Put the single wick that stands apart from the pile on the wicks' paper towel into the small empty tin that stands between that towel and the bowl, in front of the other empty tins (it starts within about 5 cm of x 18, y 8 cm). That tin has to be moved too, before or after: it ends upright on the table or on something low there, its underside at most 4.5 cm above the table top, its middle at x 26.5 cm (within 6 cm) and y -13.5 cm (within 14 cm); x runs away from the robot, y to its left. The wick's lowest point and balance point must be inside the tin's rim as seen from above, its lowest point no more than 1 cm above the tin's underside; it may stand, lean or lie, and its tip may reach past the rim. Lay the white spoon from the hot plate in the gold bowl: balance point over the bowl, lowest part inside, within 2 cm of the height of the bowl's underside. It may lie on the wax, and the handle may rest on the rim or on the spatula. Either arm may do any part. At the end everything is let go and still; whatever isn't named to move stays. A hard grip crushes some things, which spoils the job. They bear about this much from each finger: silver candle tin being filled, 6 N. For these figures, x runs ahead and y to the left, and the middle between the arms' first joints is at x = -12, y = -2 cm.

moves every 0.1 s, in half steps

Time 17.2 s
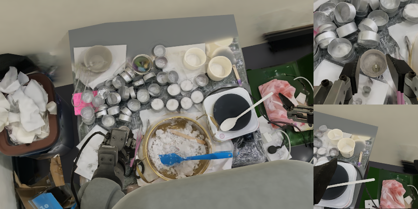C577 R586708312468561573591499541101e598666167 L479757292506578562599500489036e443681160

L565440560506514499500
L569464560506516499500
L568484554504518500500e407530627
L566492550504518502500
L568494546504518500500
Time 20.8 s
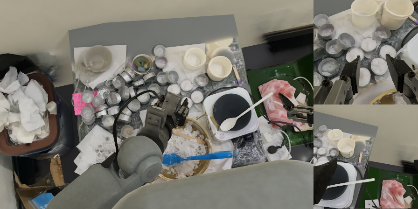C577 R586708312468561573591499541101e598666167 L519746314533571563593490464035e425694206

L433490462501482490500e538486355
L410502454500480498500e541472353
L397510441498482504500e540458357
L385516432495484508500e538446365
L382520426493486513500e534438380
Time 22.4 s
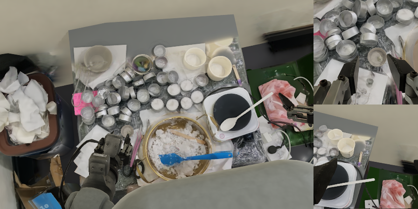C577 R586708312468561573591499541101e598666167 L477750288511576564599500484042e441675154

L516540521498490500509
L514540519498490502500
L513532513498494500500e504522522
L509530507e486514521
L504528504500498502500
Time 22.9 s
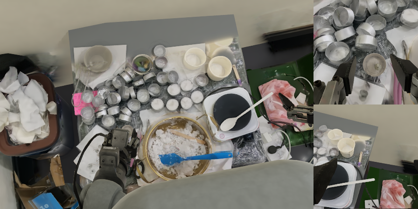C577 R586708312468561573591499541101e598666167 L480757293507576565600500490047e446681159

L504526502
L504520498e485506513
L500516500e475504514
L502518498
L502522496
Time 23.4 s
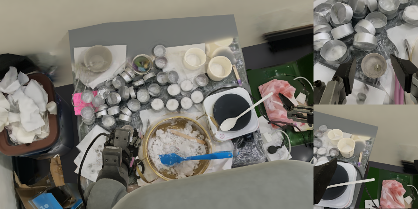C577 R586708312468561573591499541101e598666167 L480760294506576565600500491047e444682161

L500522496
L500520496e483502511
L500514496498500500495e483502509
L500510496498502500495
L500508496498500500495
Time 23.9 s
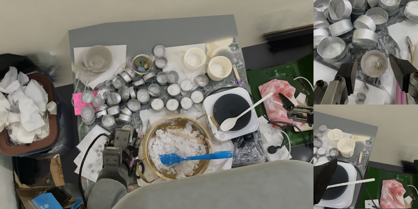C577 R586708312468561573591499541101e598666167 L480762293506576565600500491043e442682162

L500508496498500500495
L500508496498500500495
L500508496498500500495
L500506498500500500495
L500504498500500500495
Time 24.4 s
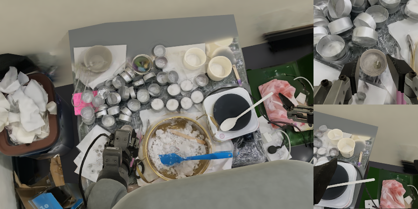C577 R586708312468561573591499541101e598666167 L480763293506576565600500491037e442682162

L500502498500500500495
L500502498500500500495
L500502498500500500495
L500502500500500500509
hold
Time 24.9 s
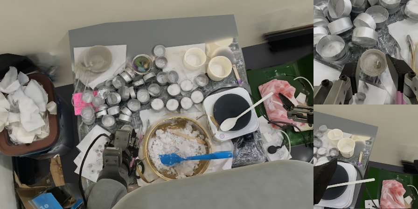C577 R586708312468561573591499541101e598666167 L480763293506576565600500491036e442682162

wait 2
L500494498
L500488498
L500480500
L500470502
L499472506e484498505
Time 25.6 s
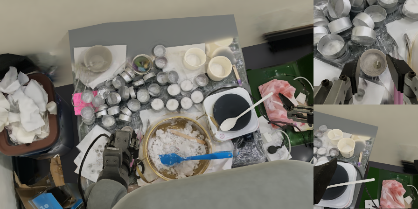C577 R586708312468561573591499541101e598666167 L480761292506577563600500491036e441682161

L499482508e483498507
L501486508
L501486510
L501486508
L501486508
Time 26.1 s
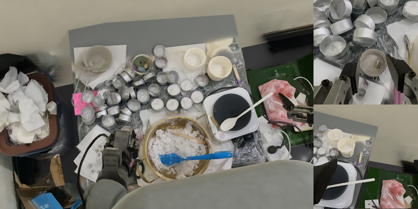C577 R586708312468561573591499541101e598666167 L480760292506577564600500491036e439682162

L501490506
L500494504
L500496504
hold
hold
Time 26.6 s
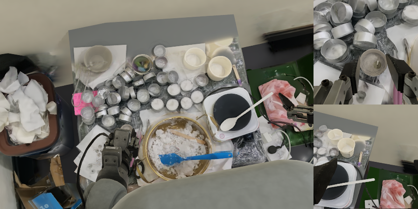C577 R586708312468561573591499541101e598666167 L480759293506576564600500491036e439682162

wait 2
L500474500
L502446500
L522446520500506500500
L543462538500514500500e484530549
L543472540502512500500e463528561
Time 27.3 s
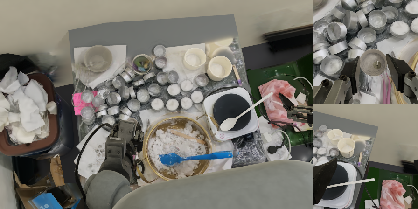C577 R586708312468561573591499541101e598666167 L484751296509577563599500487036e439684165

L545484540502514500500
L559498541500516500500
L551504542502516502500
L555510537500518502500
L557514535500516502500e463516607
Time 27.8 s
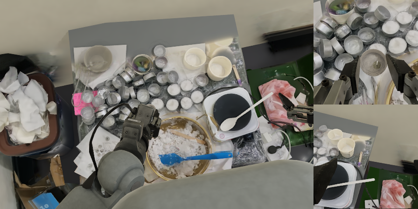C577 R586708312468561573591499541101e598666167 L499748307518576562597498474036e425690190

L553510535502516504500
L554512529500516504500
L552514523498514502500e493508578
L542512522500512502500
L535512517500508502500
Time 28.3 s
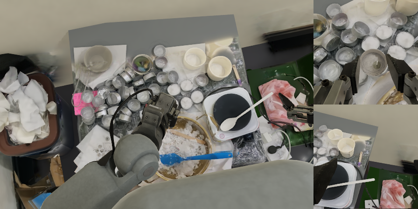C577 R586708312468561573591499541101e598666167 L512749313524576560593499463036e423693208

L529514513500506502500e496500552
L521514510498506502500e487494553
L513512509500506504500
L509510509
L510510505500504502500e487490539
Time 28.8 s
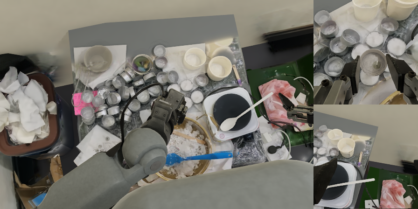C577 R586708312468561573591499541101e598666167 L517749315527576559592499460036e423693217

L508510505e480484548
L503510508
L508510505500504502500
L506510503e487486537
L500508502e485486533
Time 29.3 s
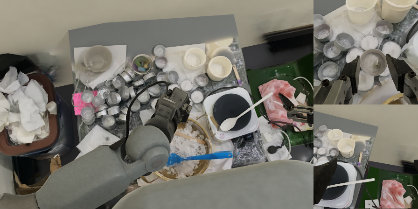C577 R586708312468561573591499541101e598666167 L520750316528576559590499457036e419690226

L494508503
L494510499
L494510499
L494510499
L496506500
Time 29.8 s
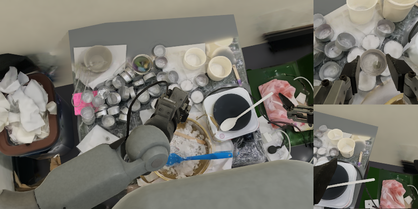C577 R586708312468561573591499541101e598666167 L520750317528576559590500457036e419689227

L498504500
hold
hold
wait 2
L512506523
L522510544
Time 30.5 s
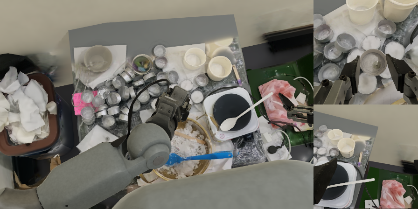C577 R586708312468561573591499541101e598666167 L521752319528576559590500457036e420690229

L519508540e511494555
L511512533e501486558
L510514529
L512514525
L510512519e503488540
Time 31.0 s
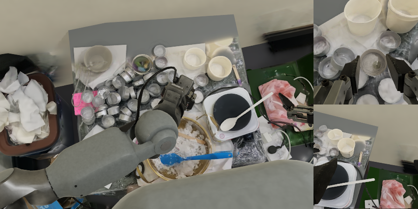C577 R586708312468561573591499541101e598666167 L524754326528576559590500457036e422689239

L507514513e496482542
L501512510
L502514504
L506512504
L505510506e500486528
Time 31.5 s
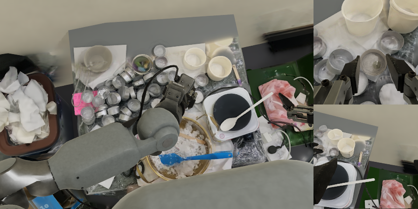C577 R586708312468561573591499541101e598666167 L526758328528576558591500458036e422687244

L503510506e497484532
L499506506
L500504500
hold
hold
hold
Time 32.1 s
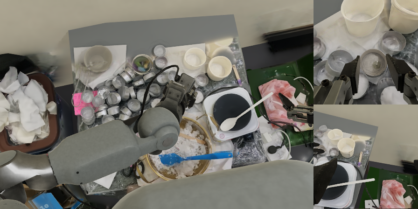C577 R586708312468561573591499541101e598666167 L526759329527576559590500457036e422685248

L502500498498500500514
L502500500498500500514
L500498502500500500510
hold
hold
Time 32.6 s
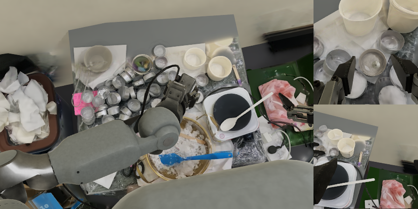C577 R586708312468561573591499541101e599665167 L526759328528577558590500457049e422685248

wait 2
R496508500500488498494 L491474489
R494514499498476498494 L484446479
R502516498498480498495e565474520 L494448479
R504516500498482498492e563472519 L487448489502494496500e475480506
R498520496496478496493 L466446493500486498500e472478504
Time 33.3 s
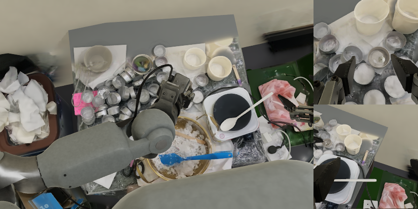C577 R585710312457562566583498556092e611662172 L519750326524577559592501462049e417682247

R496520498498476498495 L464440495502488498500
R498520500498476498493 L464442497502486496500
R498520500498476498494 L456446502502484498500
R498518502498476498495 L458448502502484498500e476480498
R498522500498472496492 L456448502502484496500e474476502
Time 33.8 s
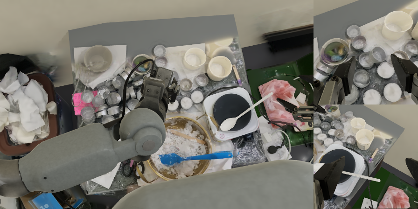C577 R583714312445563554568497574083e623659181 L507738327515576563597501476049e411678245

R498522502498468496493 L453446504502484498500
R500518502498478498495 L470460501500488498500
R500520502498478498492 L494476501
R494522499498468496493 L504492498
R496524504499464494489 L504496496
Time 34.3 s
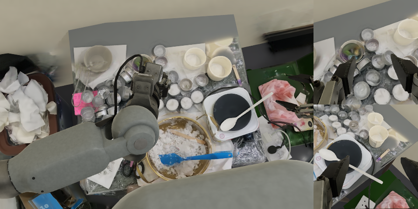C577 R581718311435565539548496587073e633657193 L501732328511576565598501483049e408676244

R496526502498464496493 L506496497e495486514
R496528500498464496489 L506496497e493486515
R498528502498464496492 L504496496
R496526502496462496489e544464596 L504498494
R496524504496464496493e542456600 L502500496
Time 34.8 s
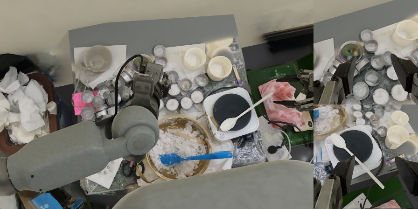C577 R579724311428568515516496599058e644652214 L501731328511575565598500482049e407674246

R498526502498464496489
R496528500498464496492
R498526502496464496489e514472600
R496522504498462496492e502488595 Le495488512
R500524504499462494489 Le495488512
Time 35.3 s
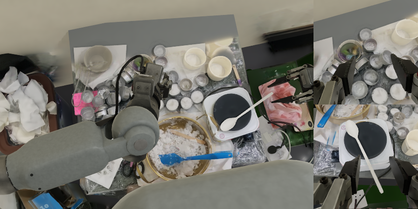C577 R578730310431571486478498598042e648646239 L502732328512576564598500482049e407673247

R496524506498464496492
R493512511500480498495e488514545
R495510512502484498493e492498542
R502512502500478496494
R494514501498478498495
